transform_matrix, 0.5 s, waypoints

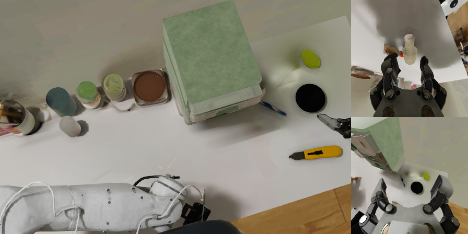R 355 -452 235, 88 36 -30, 37 -93 -1, 120. L 259 17 50, 9 8 -99, -71 71 0, 55. Camera 195 -18 1213, 22 -7 -97, -29 -96 0
right matrix: 0.279 0.373 0.885 0.355 0.102 -0.928 0.359 -0.452 0.955 -0.010 -0.297 0.235; gripper: 0.120
left matrix: -0.703 -0.706 0.087 0.259 -0.701 0.708 0.081 0.017 -0.119 -0.004 -0.993 0.050; gripper: 0.055

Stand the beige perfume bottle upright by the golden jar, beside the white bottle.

left matrix: -0.708 -0.702 0.076 0.257 -0.697 0.712 0.084 0.018 -0.113 0.006 -0.994 0.026; gripper: 0.016
